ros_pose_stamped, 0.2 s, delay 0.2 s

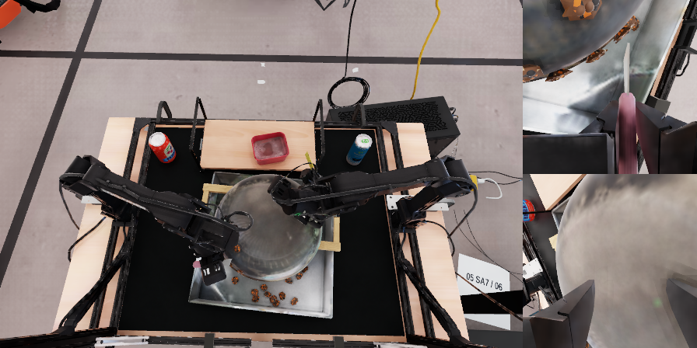R -17 -55 206, 26 51 -82, -35 -74 -57, 50. L -178 118 176, -35 -20 -91, -86 -32 40, 10. Camera -294 -9 1026, 40 2 -91, 3 -100 -1
right_pose: {position: {x: -0.0173, y: -0.0549, z: 0.2062}, orientation: {x: -0.929, y: 0.214, z: -0.074, w: 0.291}}
right_gripper: {position: 0.0496}
left_pose: {position: {x: -0.1777, y: 0.1183, z: 0.1760}, orientation: {x: 0.806, y: -0.554, z: -0.088, w: 0.186}}
left_gripper: {position: 0.0095}

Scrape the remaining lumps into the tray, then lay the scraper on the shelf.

right_pose: {position: {x: -0.0175, y: -0.0550, z: 0.2033}, orientation: {x: -0.932, y: 0.213, z: -0.075, w: 0.283}}
right_gripper: {position: 0.0501}
left_pose: {position: {x: -0.1586, y: 0.1202, z: 0.1837}, orientation: {x: 0.807, y: -0.539, z: -0.149, w: 0.188}}
left_gripper: {position: 0.0000}
